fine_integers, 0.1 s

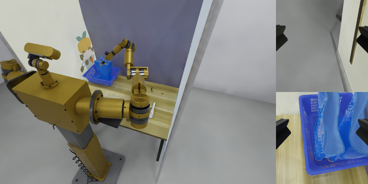R 580 114 294, 16 71 -69, 99 -14 9, 89. L 344 487 164, -2 0 -100, 0 -100 0, 91. Camera -390 -581 995, 68 24 -69, 33 -94 0
58020,11365,29426,-18833,-16959,-8924,8942,34431,48657,16432,31413,25,-365,9100

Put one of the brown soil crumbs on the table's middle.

59393,6756,29466,-20862,-15887,-8281,9100,34433,48642,16432,31411,21,-364,9100
